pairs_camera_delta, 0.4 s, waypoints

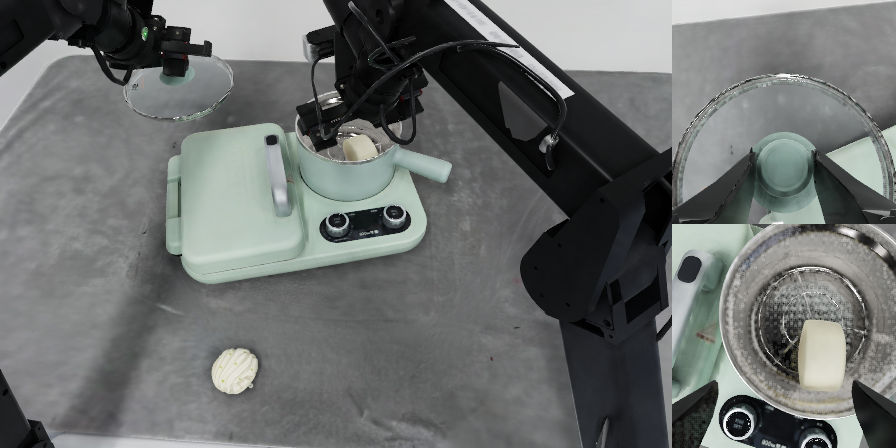R 21 -121 633, -20 26 95, 88 -38 29, 78. L -227 -223 660, 11 -7 99, 99 13 -10, 30. Camera 616, 0 -60 -80

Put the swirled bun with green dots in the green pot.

R: position x=-58 y=+141 z=-51 rotation rx=+2.3 ry=-3.2 rz=-1.7 grip=+2 | L: rotation rx=+0.1 ry=-0.1 rz=-0.1 grip=-16
